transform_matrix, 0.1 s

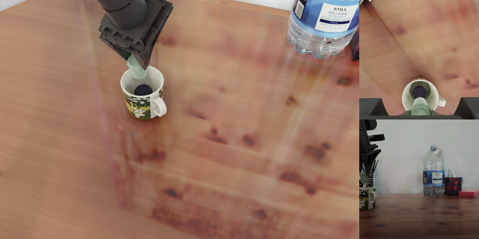R 400 -106 140, 41 -11 -91, -26 -97 0, 33. Camera -40 -319 621, 57 17 -80, 29 -96 0
matrix: 0.876 -0.261 0.406 0.400 -0.236 -0.965 -0.111 -0.106 0.421 0.001 -0.907 0.140; gripper: 0.033

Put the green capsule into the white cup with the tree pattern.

matrix: 0.893 -0.253 0.372 0.405 -0.235 -0.967 -0.094 -0.108 0.384 -0.004 -0.923 0.123; gripper: 0.022
